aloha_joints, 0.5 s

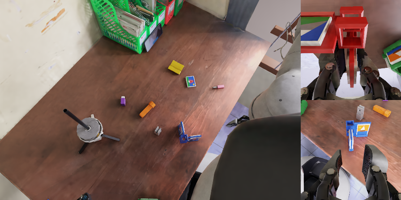R joints 8 15 -122 -114 -41 42 -82, 2 -272 151, 88 36 -32, 39 -92 4, 35. L joints -21 -60 50 -109 -30 29 -35, 323 179 77, 1 2 -100, -51 -86 -2, 13. Camera 229 -14 903, 12 -34 -93, -94 -34 0
[-0.370, -1.043, 0.878, -1.897, -0.531, 0.504, -0.609, 0.11, 0.136, 0.267, -2.126, -1.997, -0.715, 0.725, -1.427, 0.29]

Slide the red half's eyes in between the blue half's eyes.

[-0.180, -1.465, 0.432, -1.684, -0.279, 0.610, -1.025, 0.00, 0.136, 0.267, -2.125, -1.997, -0.715, 0.725, -1.427, 0.29]
